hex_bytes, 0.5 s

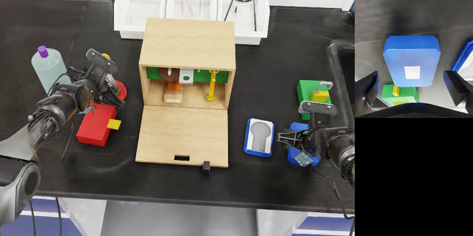R 329 769 448, 11 85 51, -98 0 21, 88. L -203 745 627, 14 67 73, -84 -31 45, 51. Camera 816, 0 82 57, 100 0 0

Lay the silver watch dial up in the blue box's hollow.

8008008008008008000008947F075E80080080087F
